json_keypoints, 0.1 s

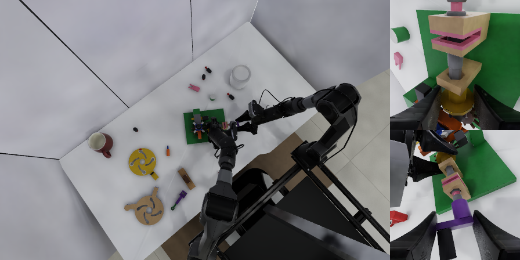R 283 -153 61, 37 74 -56, 64 -64 -42, 44. L 357 -42 49, 58 -10 -81, -71 43 -56, 39. Camera 240 140 1022, 15 -12 -98, -63 -78 0
{"right": {"points": [238.6, -241.6, 128.0, 262.5, -132.2, 74.2, 303.5, -173.3, 47.1]}, "left": {"points": [288.0, -29.1, 145.7, 336.4, -28.7, 32.0, 378.3, -54.4, 65.1]}}

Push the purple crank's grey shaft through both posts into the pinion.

{"right": {"points": [242.5, -237.0, 128.7, 268.1, -129.5, 73.7, 305.3, -166.3, 49.5]}, "left": {"points": [286.7, -32.4, 147.3, 339.5, -35.4, 36.9, 373.1, -56.2, 63.9]}}
